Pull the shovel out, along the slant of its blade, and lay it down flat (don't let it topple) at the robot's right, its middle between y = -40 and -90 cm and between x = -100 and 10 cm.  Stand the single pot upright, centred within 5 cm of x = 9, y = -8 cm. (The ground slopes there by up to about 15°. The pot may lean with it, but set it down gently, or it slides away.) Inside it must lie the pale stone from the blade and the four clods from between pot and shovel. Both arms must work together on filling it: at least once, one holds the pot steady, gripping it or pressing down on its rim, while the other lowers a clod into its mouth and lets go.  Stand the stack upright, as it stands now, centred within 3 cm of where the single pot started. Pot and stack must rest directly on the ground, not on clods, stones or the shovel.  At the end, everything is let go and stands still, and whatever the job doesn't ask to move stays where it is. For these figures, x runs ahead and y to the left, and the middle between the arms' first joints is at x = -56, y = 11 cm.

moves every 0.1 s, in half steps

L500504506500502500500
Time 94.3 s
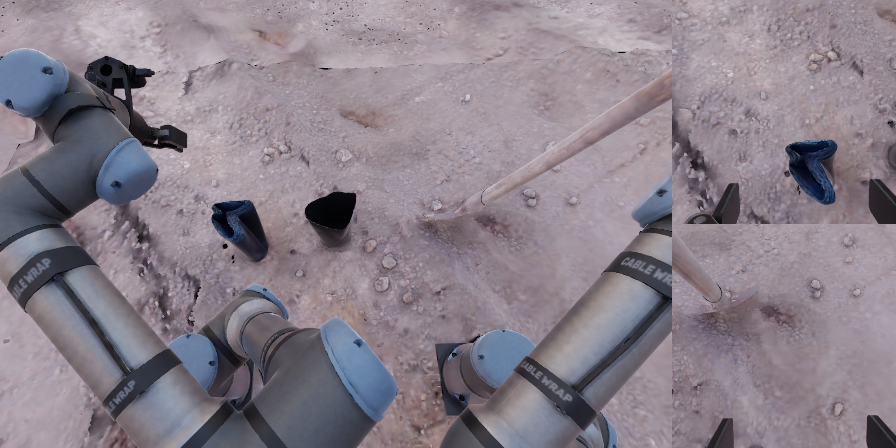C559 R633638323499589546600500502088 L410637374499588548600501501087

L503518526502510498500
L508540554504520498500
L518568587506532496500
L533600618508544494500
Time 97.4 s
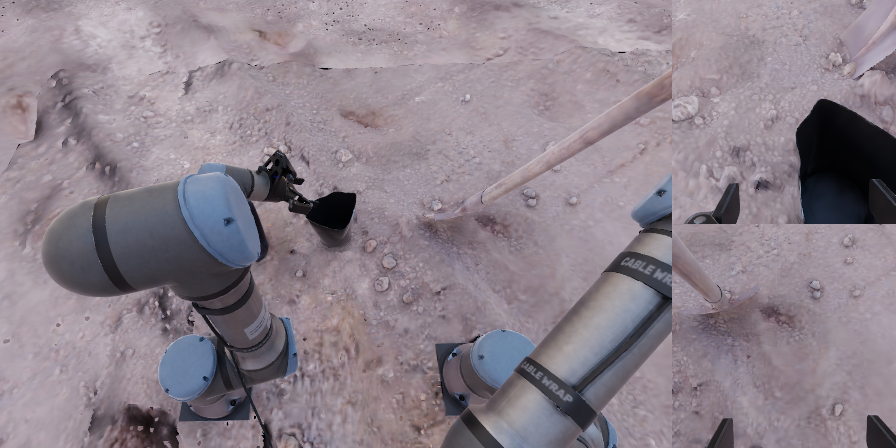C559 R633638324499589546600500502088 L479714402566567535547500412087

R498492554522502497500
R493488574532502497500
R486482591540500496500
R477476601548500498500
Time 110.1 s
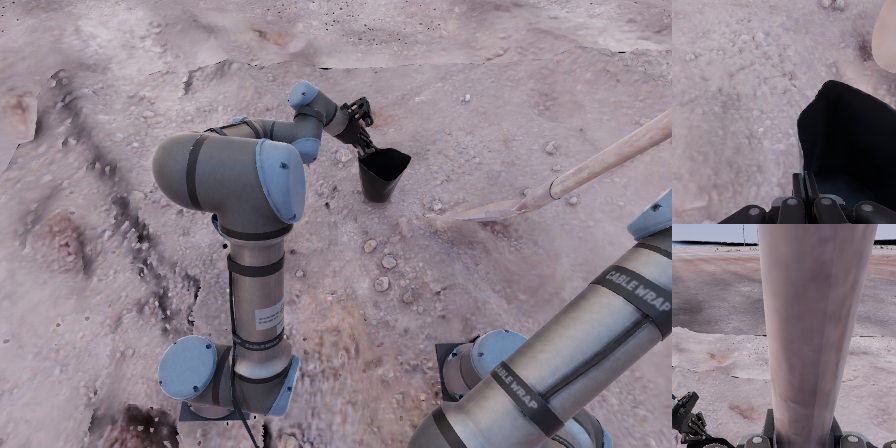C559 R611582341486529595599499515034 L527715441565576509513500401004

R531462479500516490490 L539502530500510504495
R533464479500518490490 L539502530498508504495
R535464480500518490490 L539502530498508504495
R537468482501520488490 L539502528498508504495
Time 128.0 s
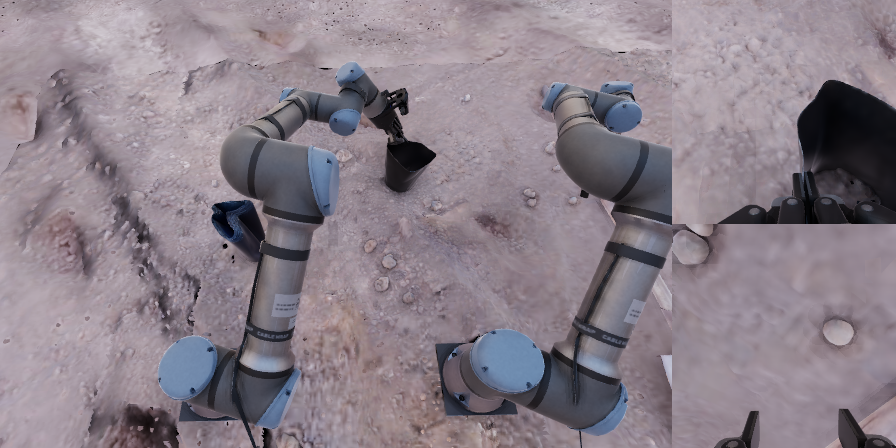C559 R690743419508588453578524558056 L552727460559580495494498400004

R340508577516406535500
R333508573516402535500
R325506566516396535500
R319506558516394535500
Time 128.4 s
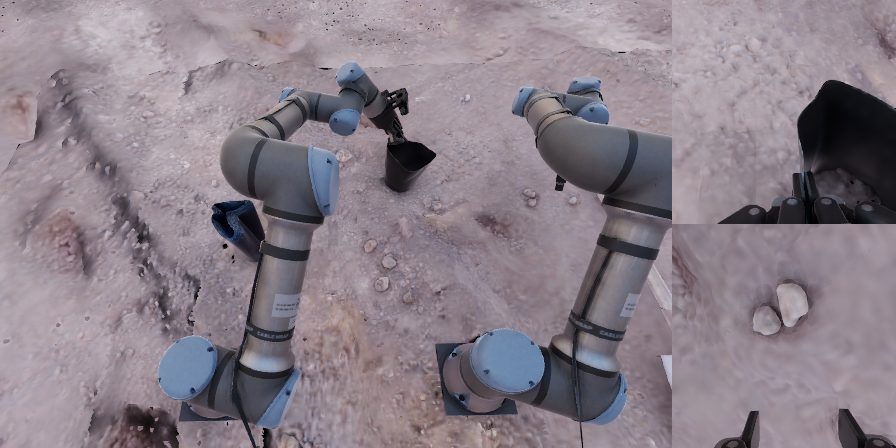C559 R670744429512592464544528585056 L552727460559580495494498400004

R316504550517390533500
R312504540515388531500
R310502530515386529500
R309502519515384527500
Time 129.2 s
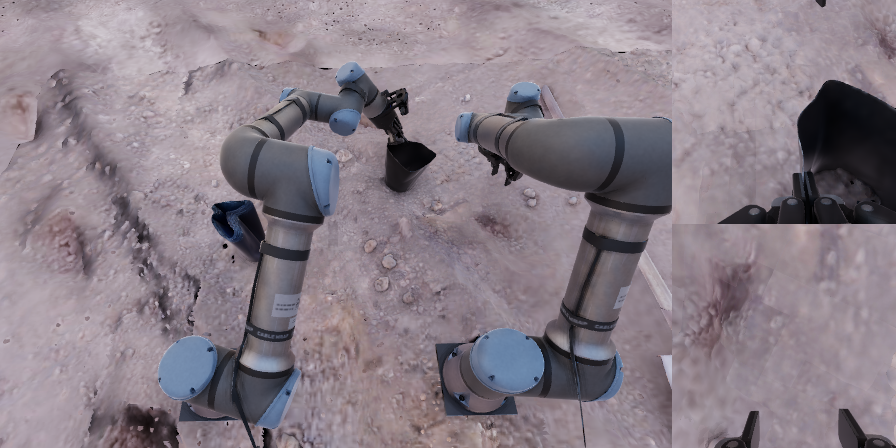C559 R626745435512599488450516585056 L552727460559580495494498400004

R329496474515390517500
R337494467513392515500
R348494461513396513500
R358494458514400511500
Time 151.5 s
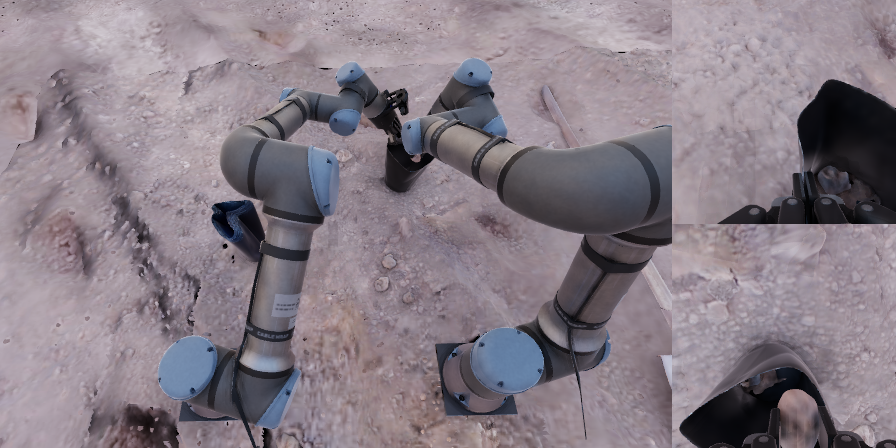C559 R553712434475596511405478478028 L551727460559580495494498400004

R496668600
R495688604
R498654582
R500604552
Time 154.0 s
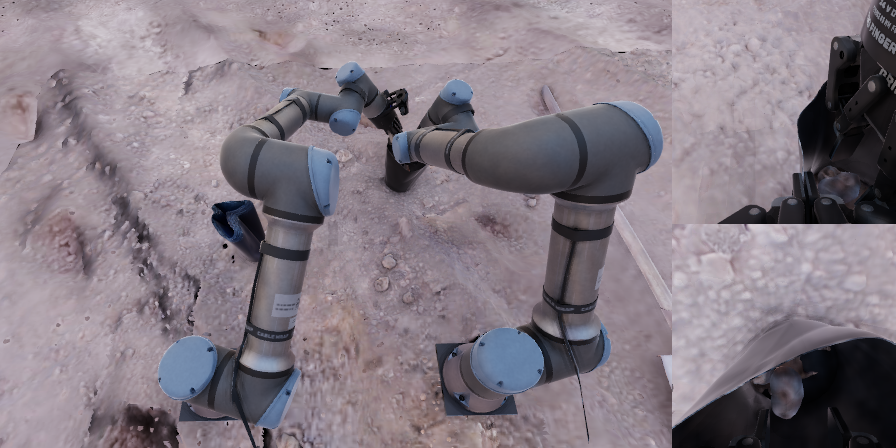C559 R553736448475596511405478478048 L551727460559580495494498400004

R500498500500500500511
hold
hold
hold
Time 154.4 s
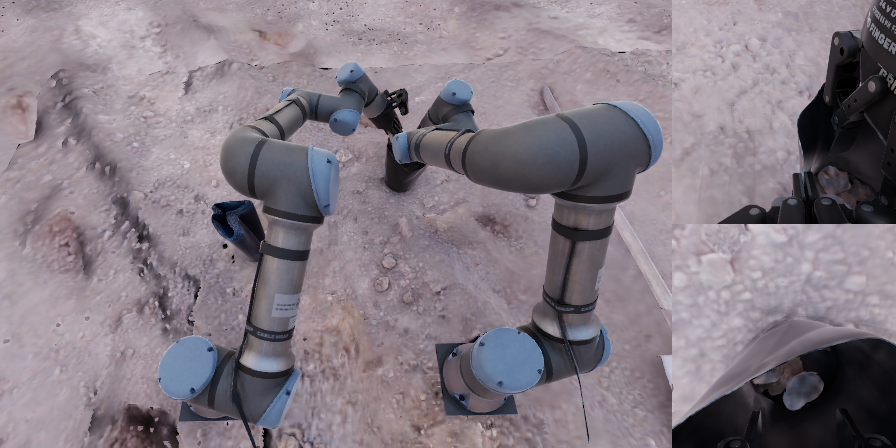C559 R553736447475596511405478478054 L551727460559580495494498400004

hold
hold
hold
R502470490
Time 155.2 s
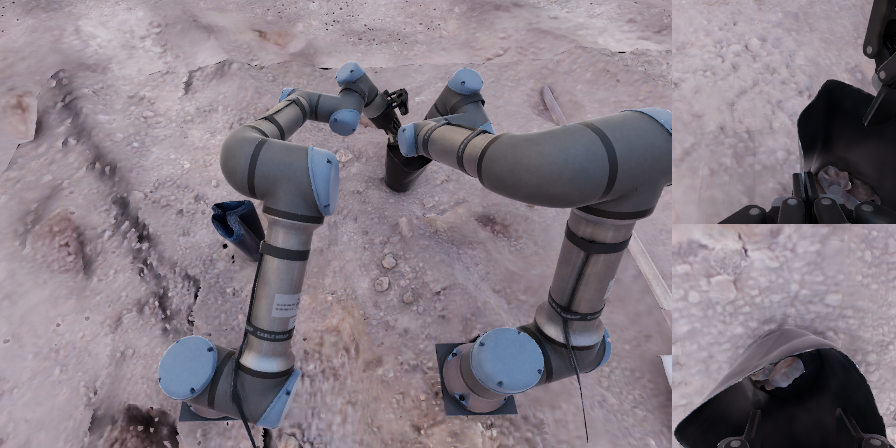C559 R555722441475596511405478478054 L551727460559580495494498400004

R514418451
R509458470
R505480484
R502494492
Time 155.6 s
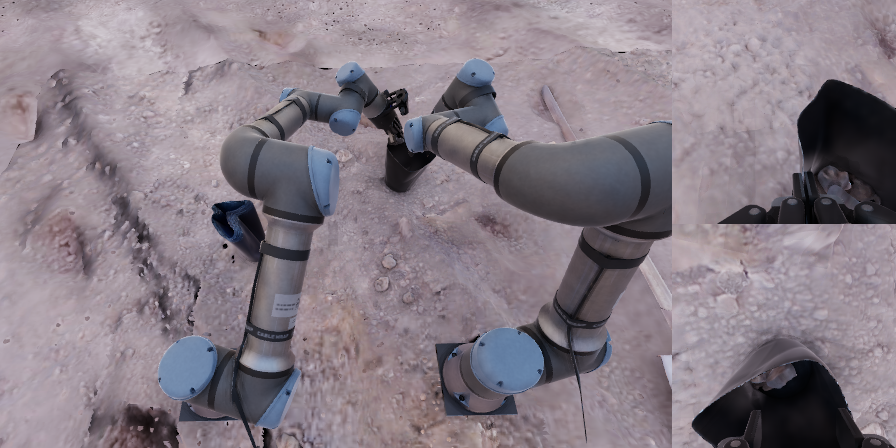C559 R556714436475596511405478478054 L551727460559580495494498400004

hold
R500508502
R500510504
R498510504
R498510504
R498510504
R498510504
R498510506
R498510506
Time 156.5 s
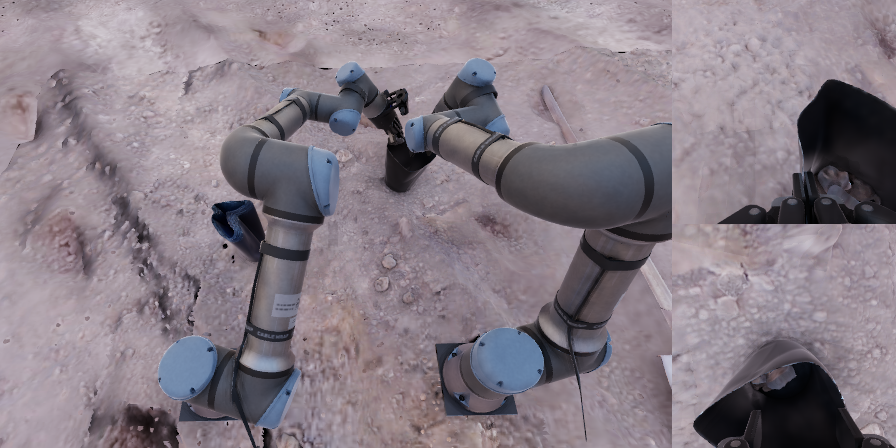C559 R557713436475596511405478478054 L551727460559580495494498400004

R484516491498500500500
R450534450494498496500
R407560388490494490500
R370588316487490483500
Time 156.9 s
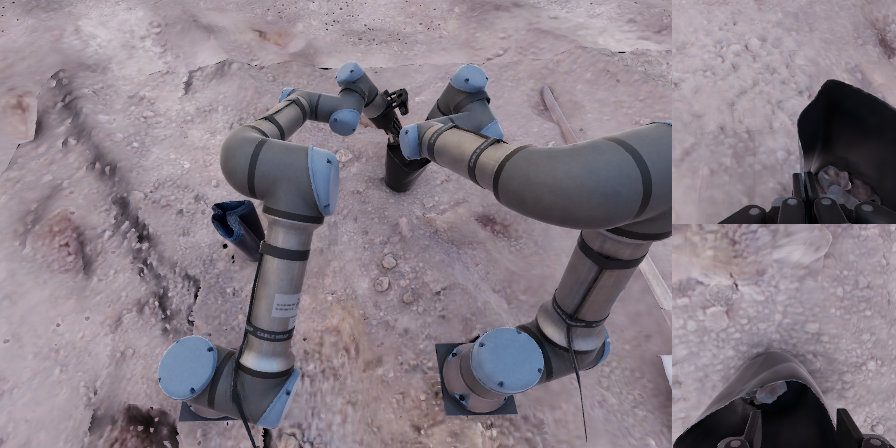C559 R551717430477597508405479478054 L551727460559580495494498400004

R389574337489492483500
R387590289487490479500
R403602253489488473500
R427582297491490480500
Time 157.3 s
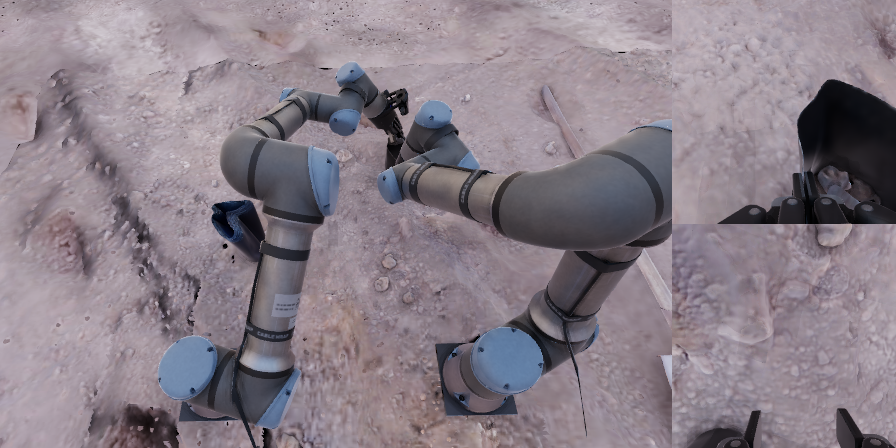C559 R537728405485599502404486475054 L551727460559580495494498400004

R448590275495488476500
R474586277497488476500
R494582287499488476500
R506568326501490480500
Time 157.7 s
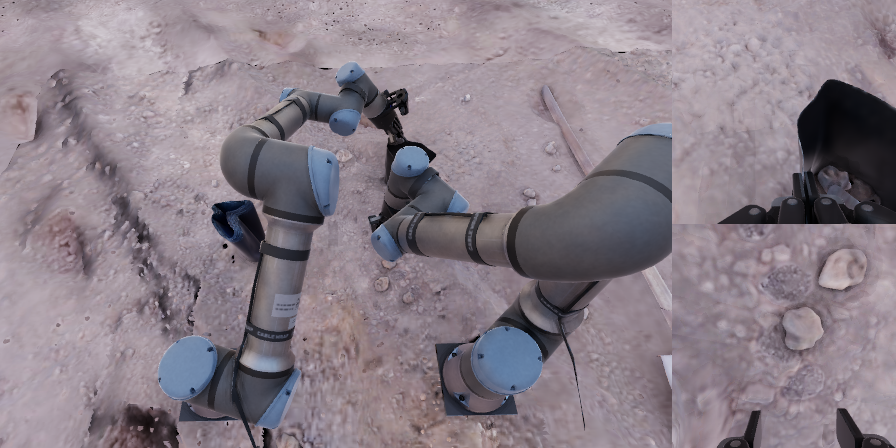C559 R532738378495600499405495470054 L551727460559580495494498400004

R509546382501492486500
R509528432502494490500
R504514466
R501508486
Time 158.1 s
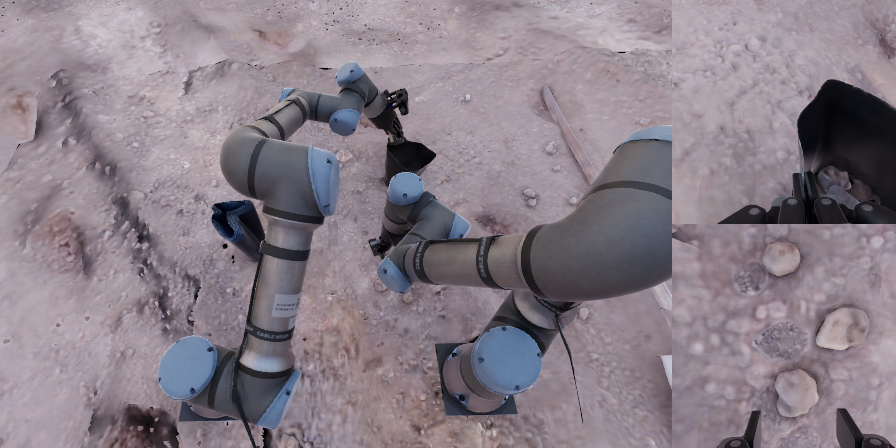C559 R533742367500600500405500468054 L551727460559580495494498400004

R500504494
hold
hold
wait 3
R498524502500500498500
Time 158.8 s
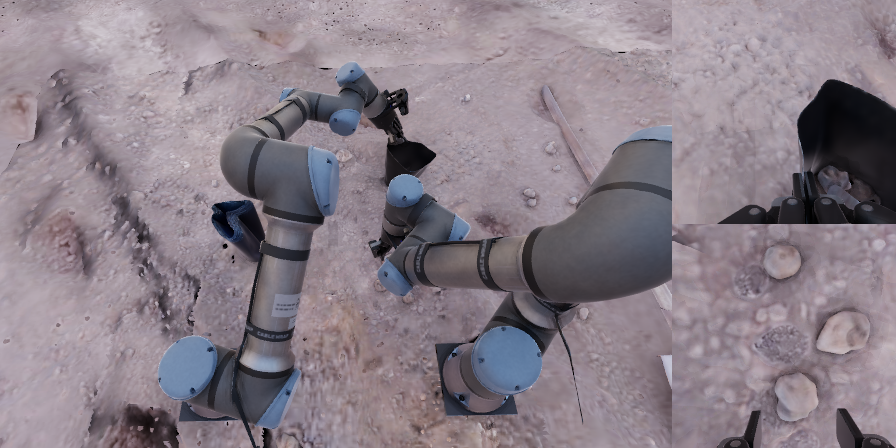C559 R533742367500600500406500467054 L551727460559580495494498400004

R498566502502500492500
R500588500503500488500
R502578500502500490500
R502556498502500492500
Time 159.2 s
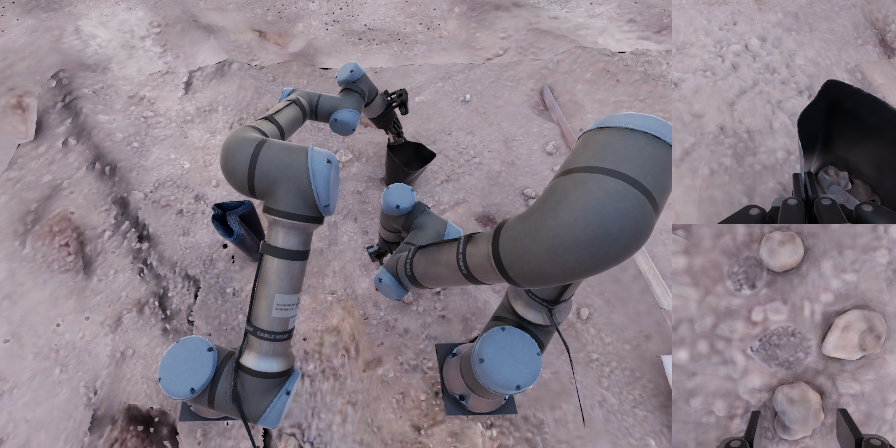C559 R533750367504600501406504467054 L551727460559580495494498400004

R502532498
R502516498
R502508500
R500504500
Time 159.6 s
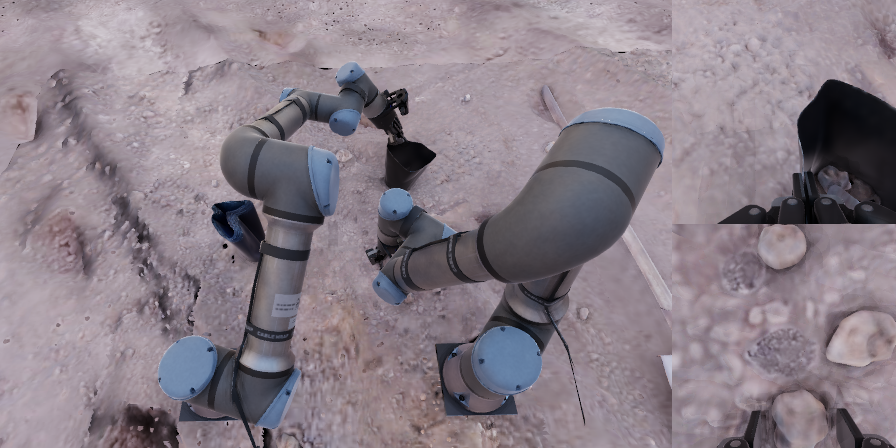C559 R533753367505600502406505467054 L551727460559580495494498400004

hold
hold
R500500500500502500460
R500498500500502500460
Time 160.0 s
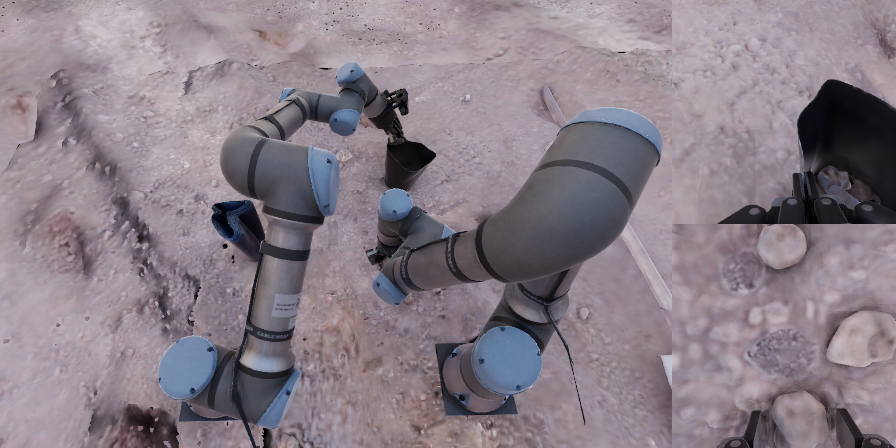C559 R533754367505600502406506467054 L551727460559580495494498400004

R500498500500500500460
hold
R500498500500500500460
R500498500500500500464
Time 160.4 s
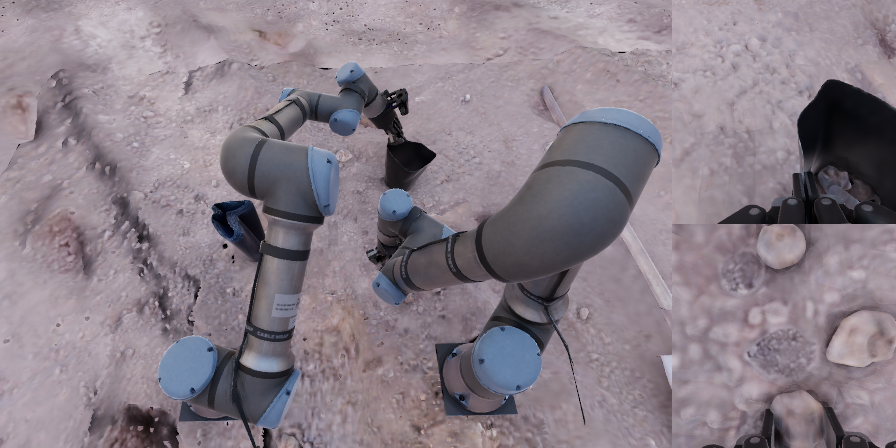C559 R533754367505600502406506468036 L551727460559580495494498400004

R500486500500500500464
R500474500500500500464
R500464500
R500456500
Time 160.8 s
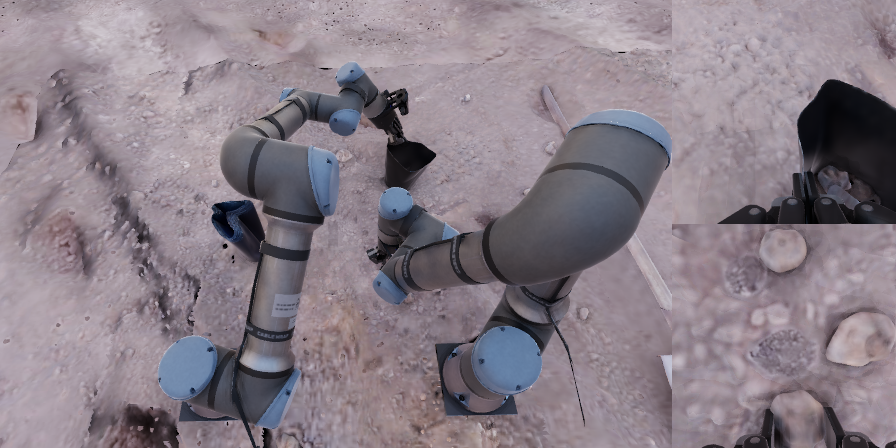C559 R534751366506600502406506468036 L551727460559580495494498400004

R498452502
R498452502
R498462502
R498474502
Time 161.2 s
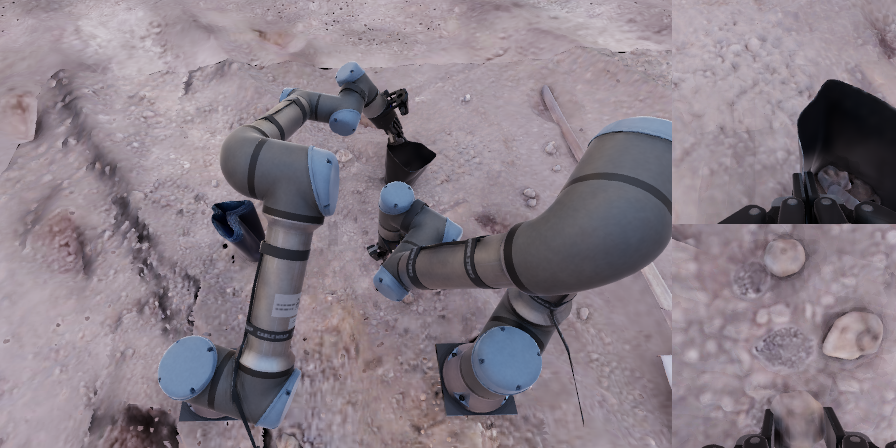C559 R534746366506600502406506468036 L551727460559580495494498400004

R498484502
R498490502
R498494502
R498496500
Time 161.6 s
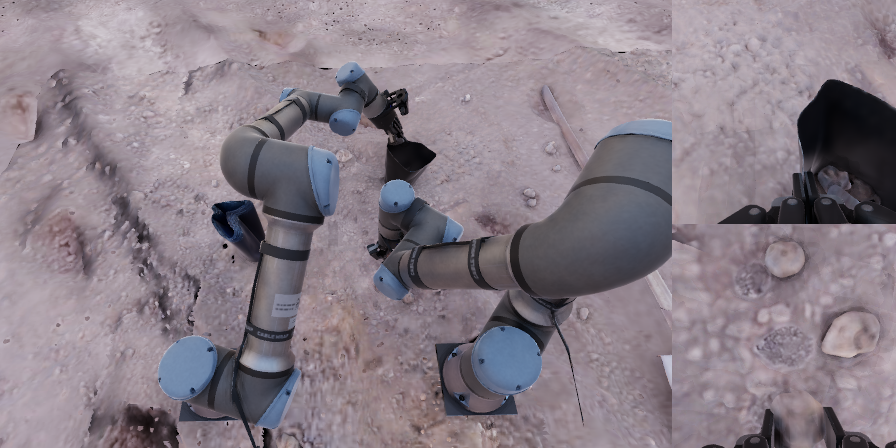C559 R533745367506600502406506468036 L551727460559580495494498400004

R500496500
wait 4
R497492514498502502490
R492478550498504508490
R487452608495508516490
R494424672497510526490
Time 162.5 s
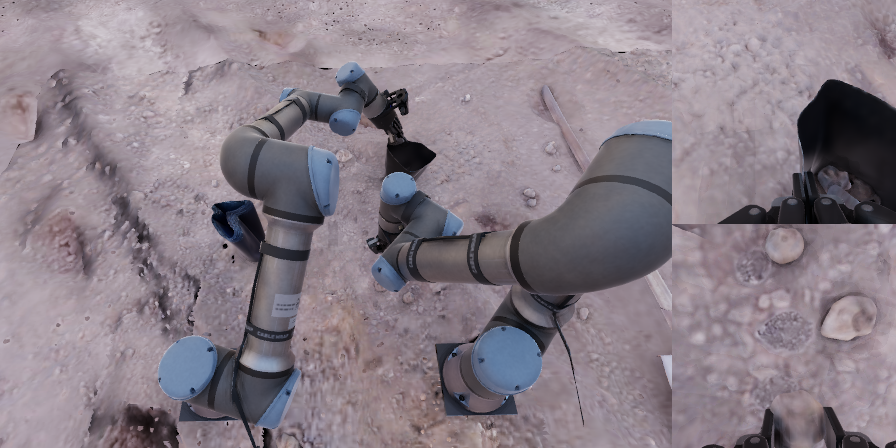C559 R533742372503600501405503469036 L551727460559580495494498400004

R518394735498514534490
R523410699501512528490
R558392729505512532490
R597378743511512533490
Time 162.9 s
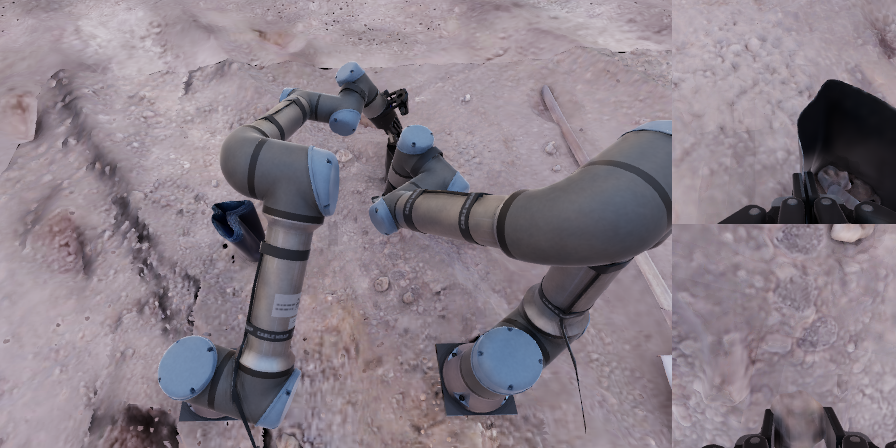C559 R535731397490599501404490474036 L551727460559580495494498400004

R587400694509510526490
R615392699513510525490
R624398678515510523490
R614412647513508519490
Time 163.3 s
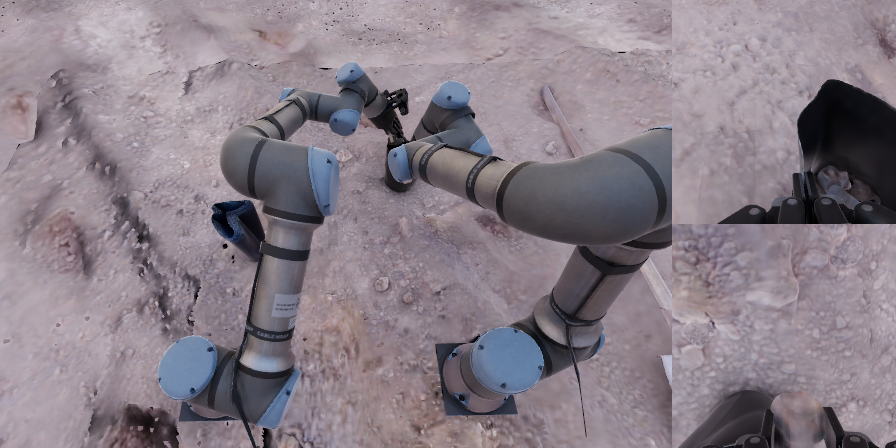C559 R547718422479598507404481477036 L551727460559580495494498400004

R585438604509506512490
R555462565506502508490
R531480533
R515492517
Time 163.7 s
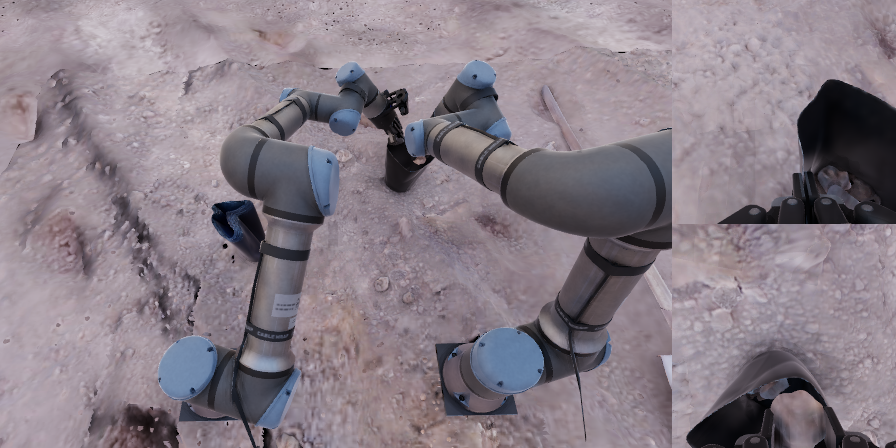C559 R556712431475596510405478478036 L551727460559580495494498400004

R508496508
R504500506
R502500504
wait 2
R495530524
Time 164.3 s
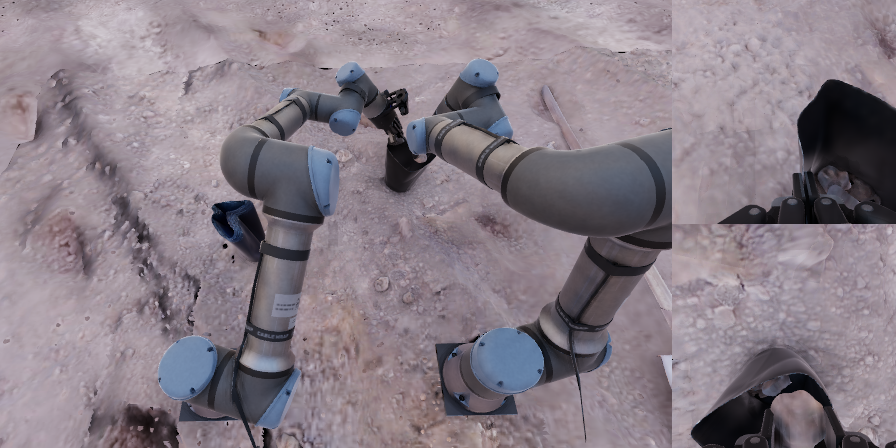C559 R556711432475596510405477478036 L551727460559580495494498400004

R485596567
R475666607
R475686613
R480652589
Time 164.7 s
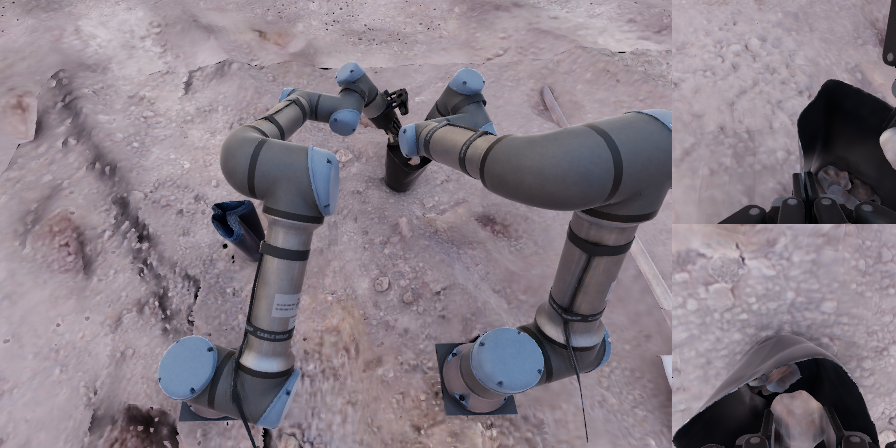C559 R554726442475596510405477478036 L551727460559580495494498400004

R487604557
R495558532
R497530516
R500512508
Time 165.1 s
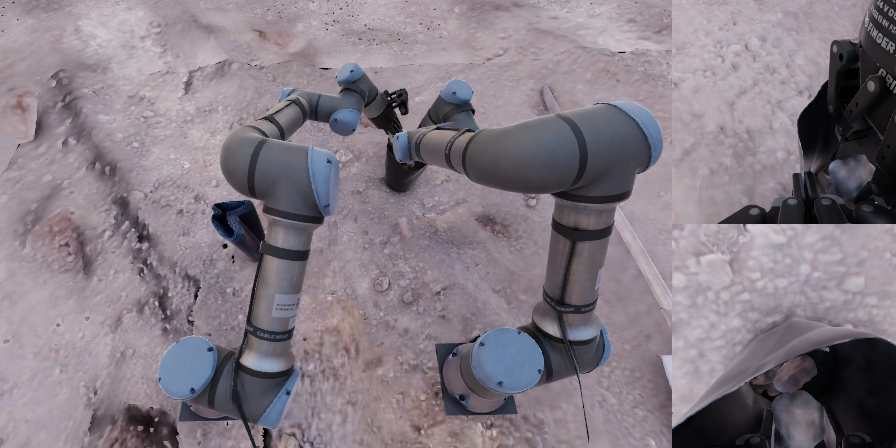C559 R553737448475596510405477478036 L551727460559580495494498400004

hold
R500494498
R500490496
R500490496
R500488496
R500490496
R500490496
R500490496
R500488496
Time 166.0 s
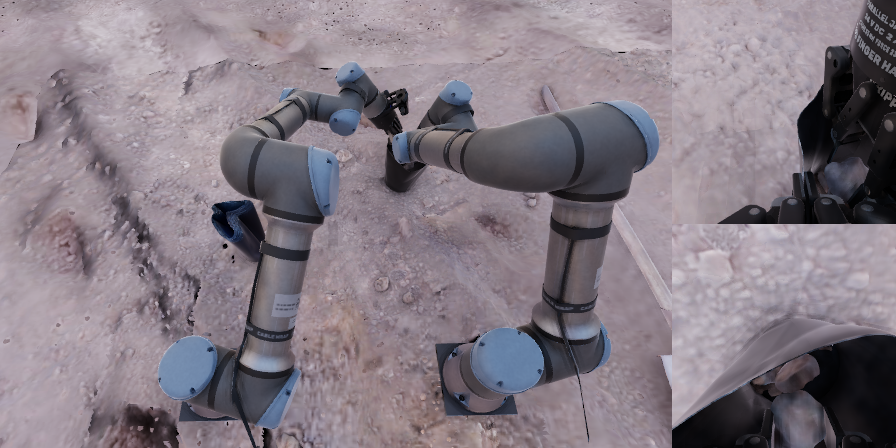C559 R553738448475596510405477478036 L551727460559580495494498400004

R500488496500502500520
R500488496500502500520
R500488496500500500520
R502488496500500500520
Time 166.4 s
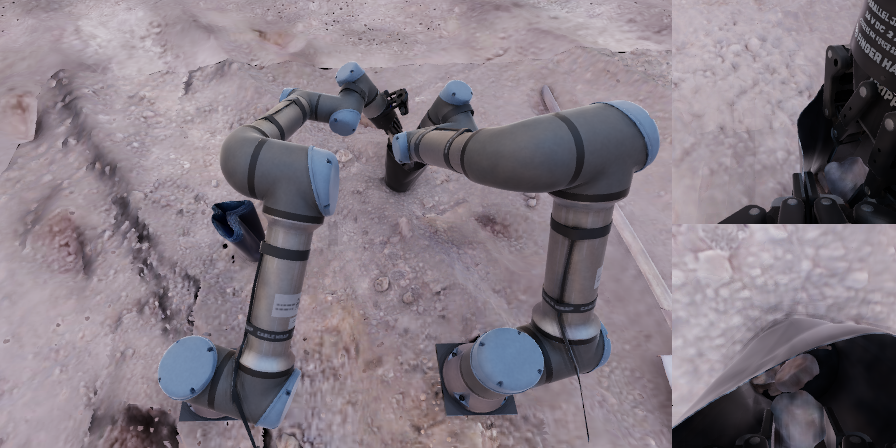C559 R553738448475596510405477478043 L551727460559580495494498400004

R502490494500500500520
R502490496500500500506
R500490496
R500490496
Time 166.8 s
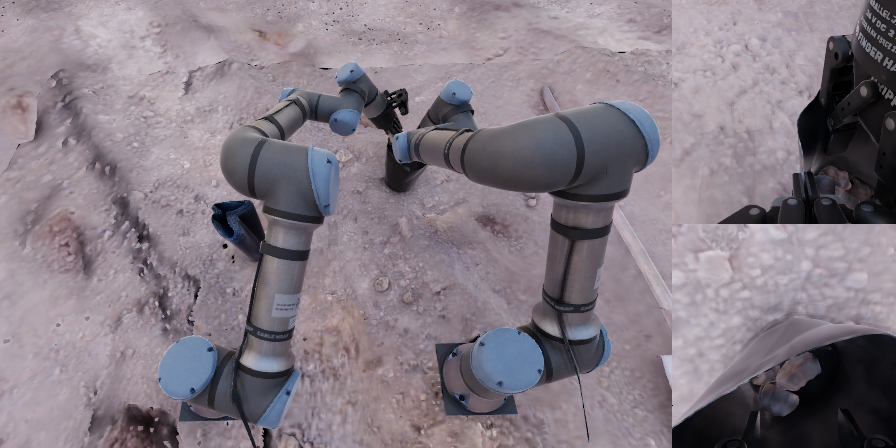C559 R553737448475596510405477478056 L551727460559580495494498400004

R500490496
R500490496
R500490496
R500492496
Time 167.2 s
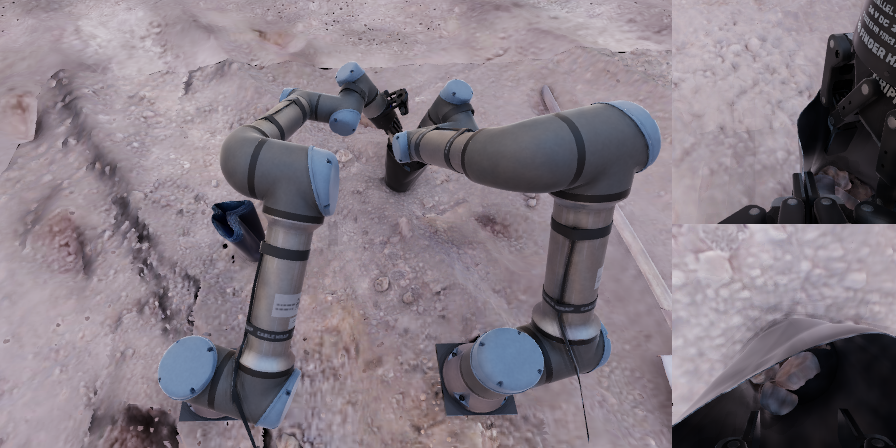C559 R553737448475596510405477478055 L551727460559580495494498400004

R500494496
R500498496
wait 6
R505468488
R516402459
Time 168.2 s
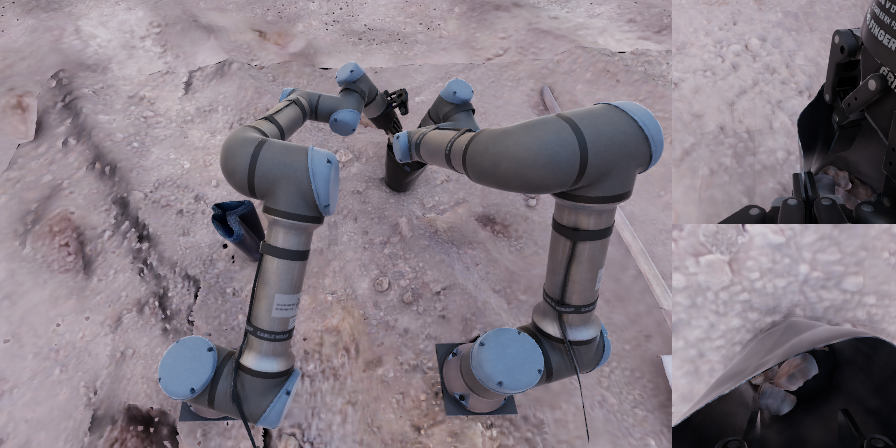C559 R553735447475596510405477478055 L551727460559580495494498400004

R525342427
R530328415
R525364429
R518412451
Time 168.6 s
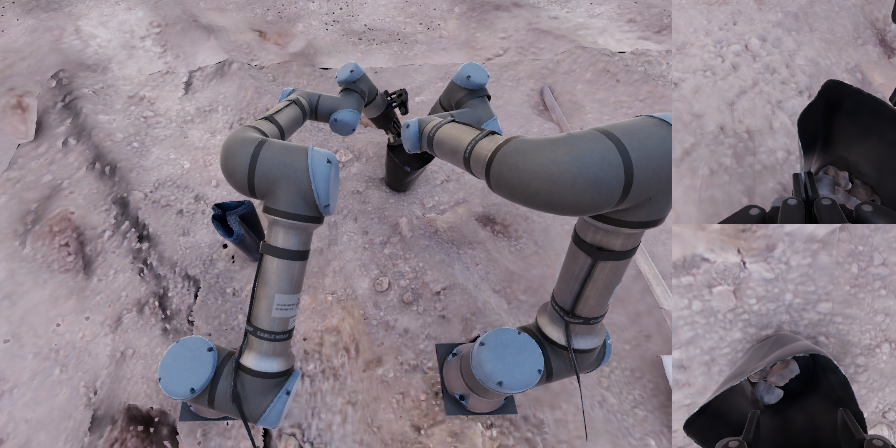C559 R556717439475596510405477478055 L551727460559580495494498400004

R511452472
R507478486
R504490494
R502496498
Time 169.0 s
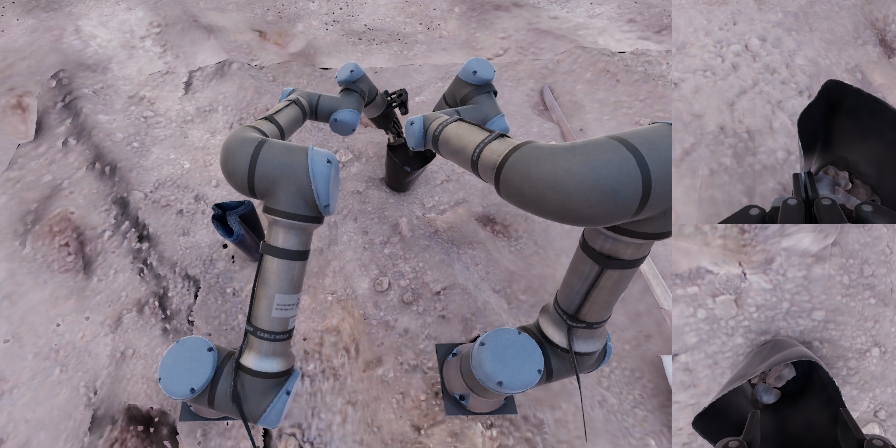C559 R556713436475596510405477478055 L551727460559580495494498400004

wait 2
R496500496
R485506485498504498500
R465514468496508498500
R442524445492512498500
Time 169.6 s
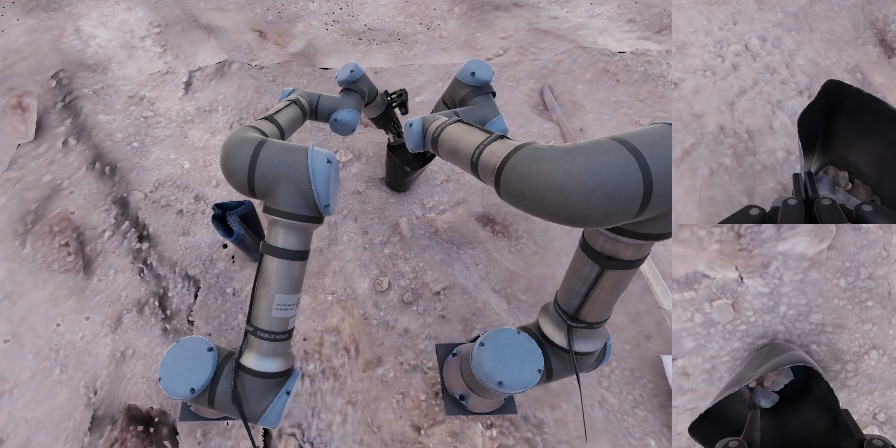C559 R555714434475596509405477480055 L551727460559580495494498400004

R421532422488516495500
R402542398486522495500
R391550375484526493500
R386558353482530491500
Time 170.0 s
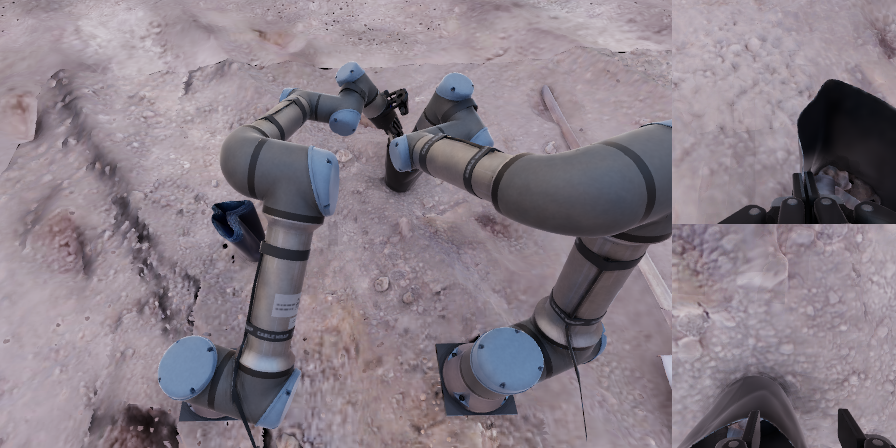C559 R544718423478597506403478489055 L551727460559580495494498400004

R387564333482534489500
R394568317483536487500
R405570306485538485500
R419572300485540483500
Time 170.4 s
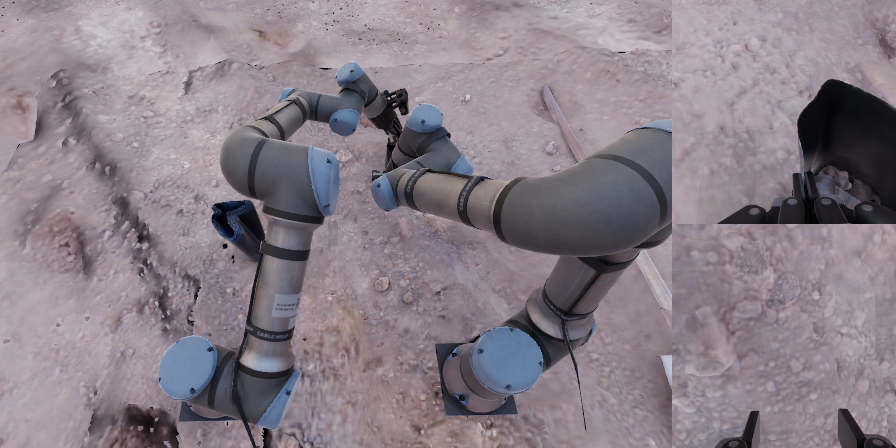C559 R531726402483599501402483506055 L551727460559580495494498400004

R437572297487542483500
R455570300491542482500
R473568309493540482500
R488564319495538482500
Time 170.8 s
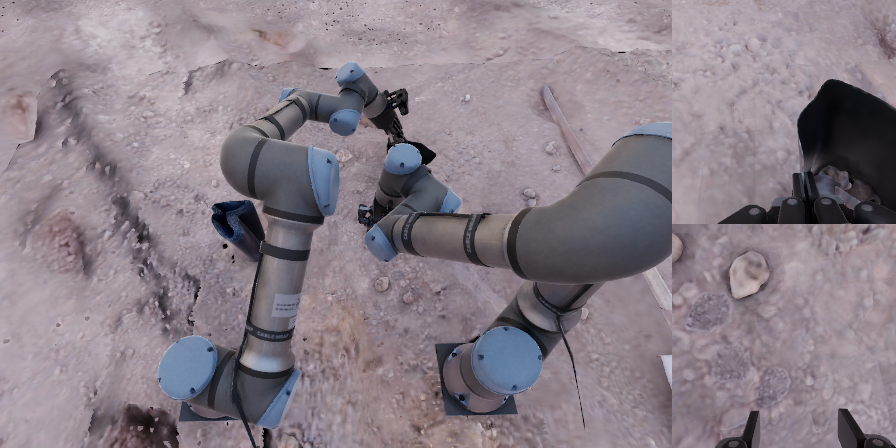C559 R524735378491600499403491523055 L551727460559580495494498400004

R501558336499536484500
R513554352501532486500
R520546373503530488500
R523540395502526490500
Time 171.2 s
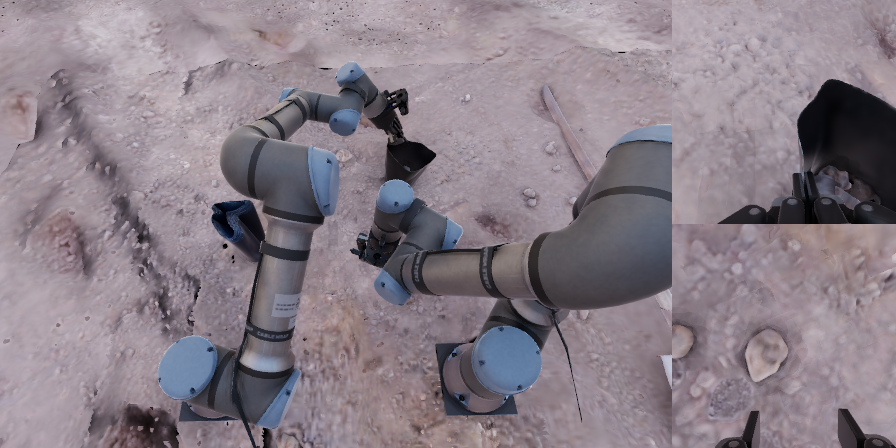C559 R525741359497600499407497537055 L551727460559580495494498400004

R522532419502520492500
R519522443502514494500
R512514464502508496500
R507508480
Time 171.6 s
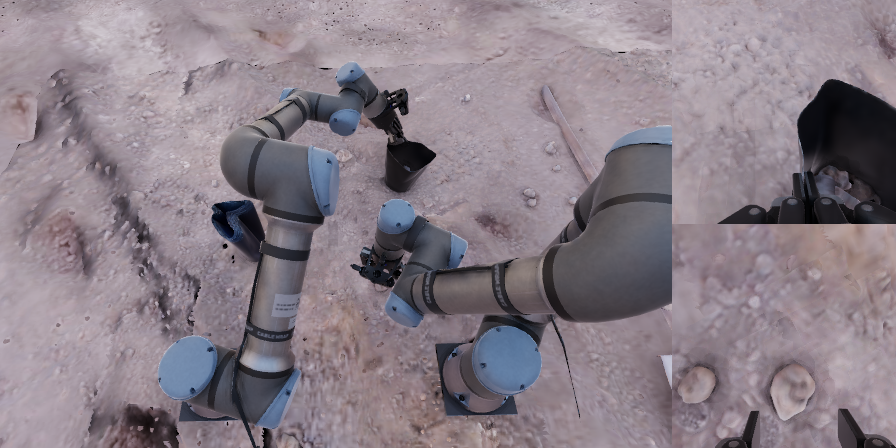C559 R527745351500600500410500543055 L551727460559580495494498400004

R502504490
R502502496
hold
hold
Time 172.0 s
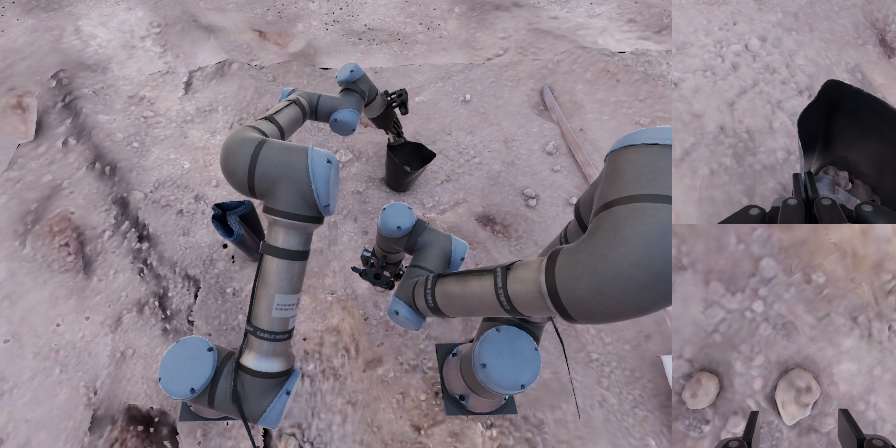C559 R528745350500600500410500544055 L551727460559580495494498400004

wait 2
R498514502
R496546502
R498576500
R500584498
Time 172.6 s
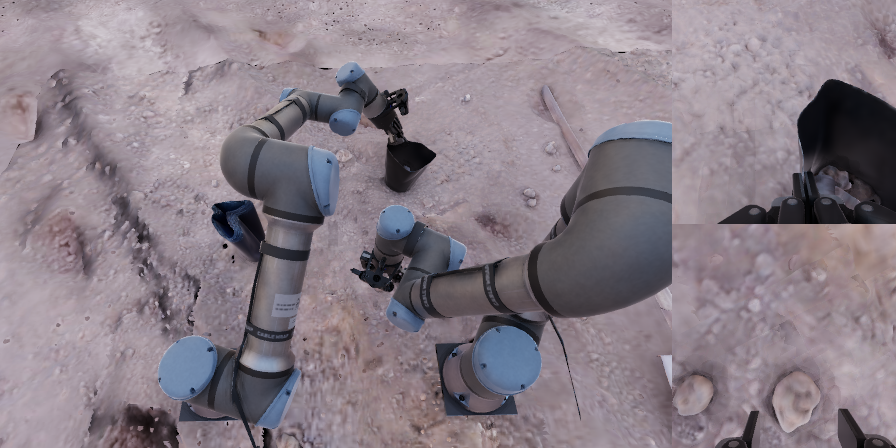C559 R527749350500600501410499544055 L551727460559580495494498400004

R502566498
R502544498
R502524498
R502512500
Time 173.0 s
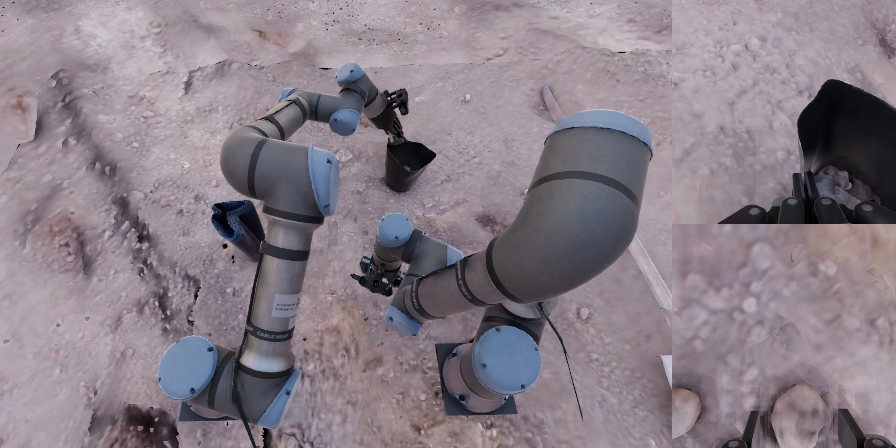C559 R527755350500600501410499544055 L551727460559580495494498400004

R502506500
R502504500
hold
hold
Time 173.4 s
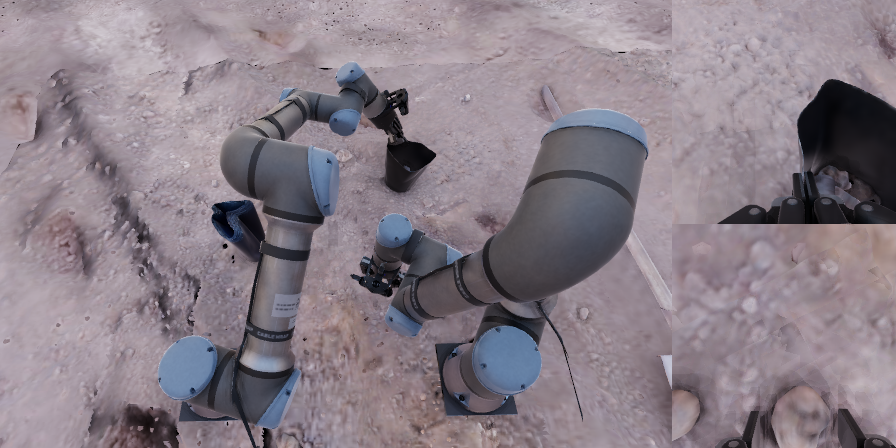C559 R527756350500600501410499543055 L551727460559580495494498400004

R500502500500502502460
R500500500500502502460
R500500500500502500460
hold
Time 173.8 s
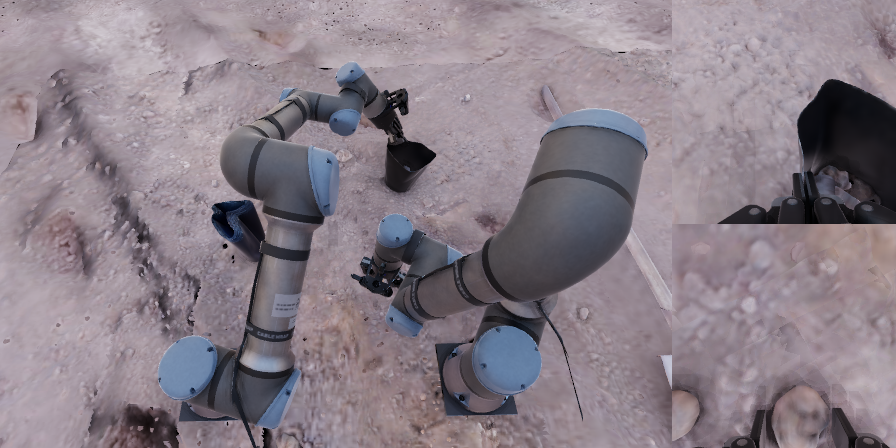C559 R527756350499600501410499544043 L551727460559580495494498400004

R500500500500500500460
R502500500500500500461
R500488500500500500461
R500476500500500500461
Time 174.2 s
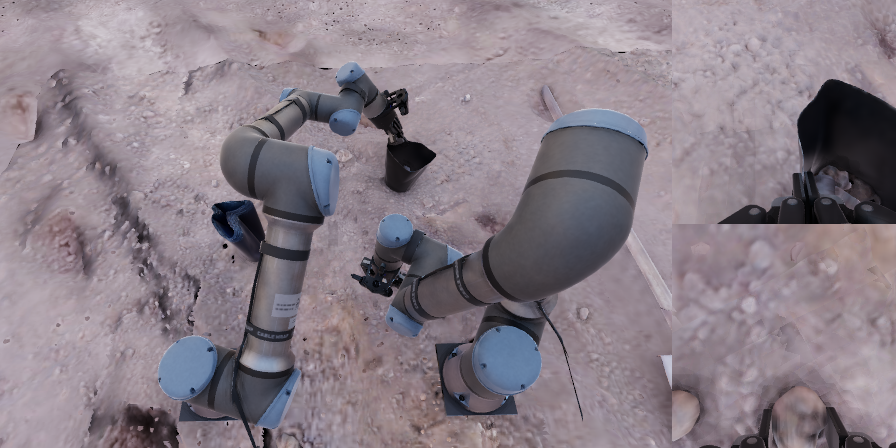C559 R527756350499600501410499544039 L551727460559580495494498400004

R500466500
R500458500
R498454500
R498452500
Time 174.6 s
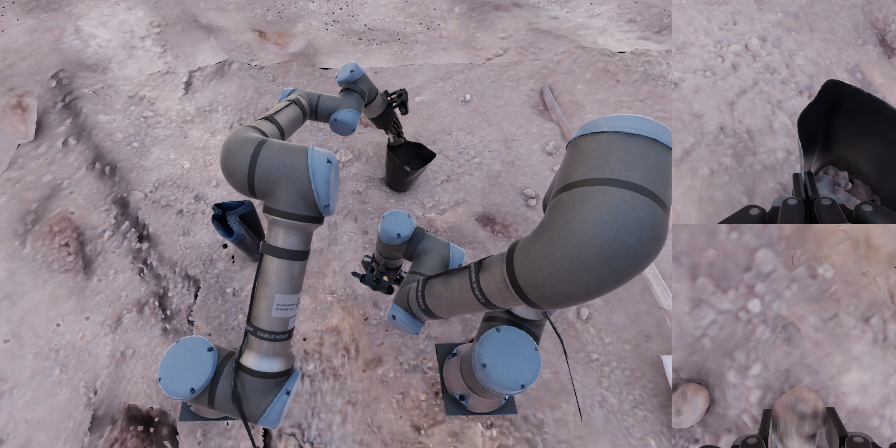C559 R528751350499600501410499544039 L551727460559580495494498400004

R498464500
R498474502
R498484502
R498492502
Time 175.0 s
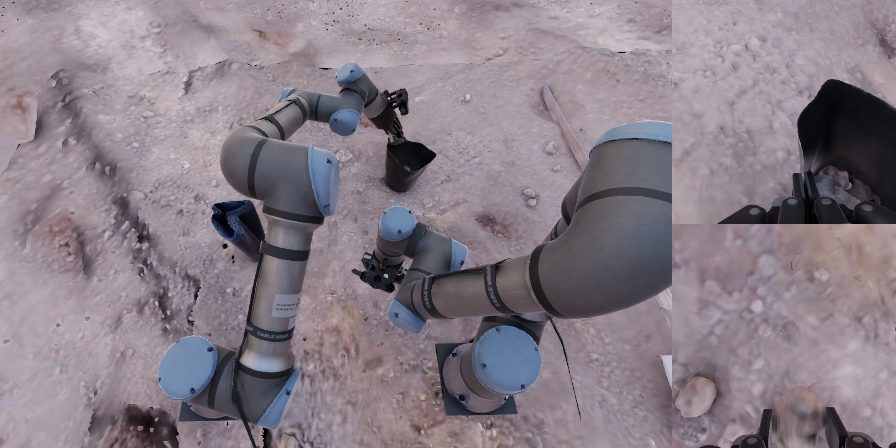C559 R528748350499600501410499544039 L551727460559580495494498400004

R498496502
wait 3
R498496504
R493494514498496502490
R489488528498492504490
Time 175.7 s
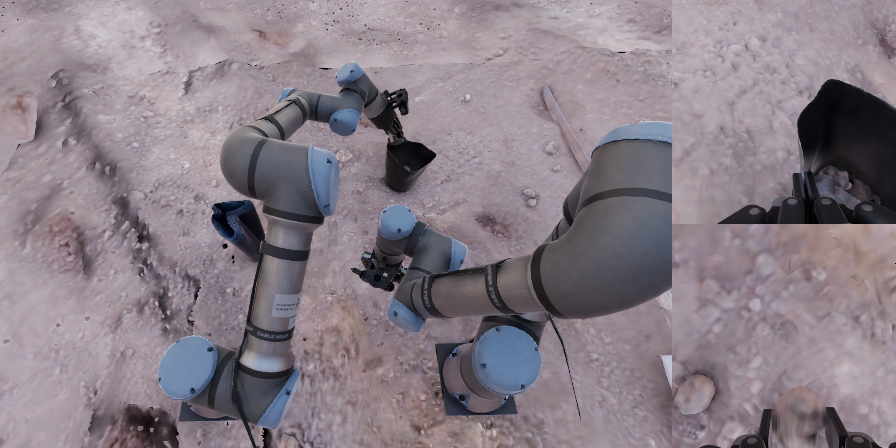C559 R527747351499600501410499544039 L551727460559580495494498400004

R484480547498486506490
R481474567498482508490
R480466591498478508490
R481458613500472510490
